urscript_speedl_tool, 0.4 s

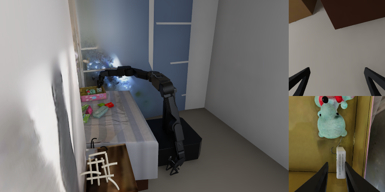R -558 718 2117, -31 94 -14, -41 0 91, 29. L 230 1288 1321, -71 58 -39, -24 32 92, 99. Base. Camera 796, 0 37 93, 100 0 0

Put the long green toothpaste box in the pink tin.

speedl(in_tool([0.064, -0.108, -0.044, 0.07, 0.19, -0.26]), a=5) # right
rq_move(178) # right
speedl(in_tool([0.000, 0.000, 0.000, 0.00, 0.00, 0.00]), a=5) # left
rq_move(2) # left
set_base([0.000, 0.000, 0.000])
